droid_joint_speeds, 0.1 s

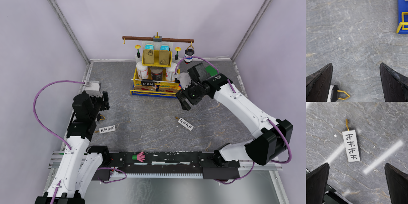R joints 29 82 75 -58 -9 -13, 258 -140 185, 28 34 -90, 70 -71 -5, 69. L joints -2 39 33 -15 -3 6, 279 312 213, 93 3 -36, -1 -99 -11, 58. Camera -108 16 857, 49 3 -87, 1 -100 -3

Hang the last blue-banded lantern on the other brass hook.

[0.33, 0.41, -0.19, -0.01, 0.20, -0.23, 0.16, 0.20, 0.33, 0.27, -0.45, 0.11, 0.89, 0.32]
